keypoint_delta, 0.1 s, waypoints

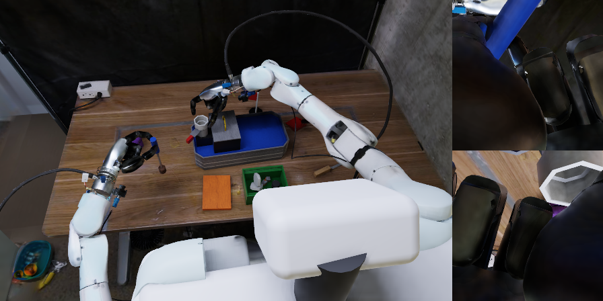R -81 847 758, -42 80 -43, 69 -3 -73, 72, tips 27 -117 247, 29 -204 248, 32 -137 143, 51 -142 133, 63 -144 118. L -216 743 566, 86 24 46, -47 2 88, 15, tips -38 153 232, -40 178 232, -17 148 143, 1 155 132, 19 160 122. Camera 1039, 0 81 59, 100 0 0

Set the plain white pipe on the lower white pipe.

R527477513497499505502500497t500500500i500500500l500500500 L500500500507499487492500513t500500500i500500500
